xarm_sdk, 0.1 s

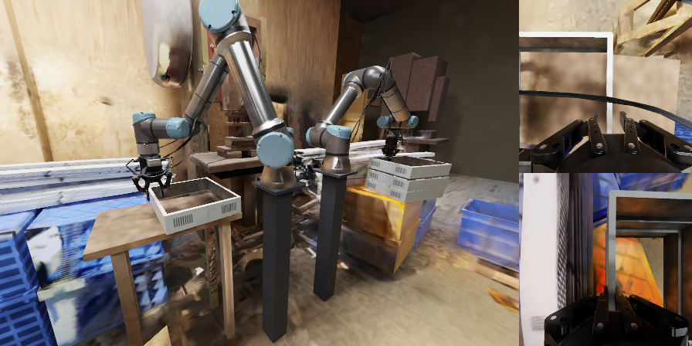R 25 -889 97, -1 3 -100, -96 27 2, 13. L 240 638 80, 0 0 -100, -3 100 0, 47. Camera -612 726 374, 79 -56 -25, -57 -82 0
right.set_servo_cartesian([25.1, -888.9, 97.1, 179.1, 1.5, -105.7])
right.set_gripper_position(131)
left.set_servo_cartesian([239.8, 638.2, 80.4, 179.8, -0.2, -178.4])
left.set_gripper_position(453)

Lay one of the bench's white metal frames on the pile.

right.set_servo_cartesian([25.0, -887.3, 83.2, 179.0, 1.8, -105.8])
right.set_gripper_position(0)
left.set_servo_cartesian([239.8, 638.3, 47.3, 179.8, -0.2, -178.4])
left.set_gripper_position(450)
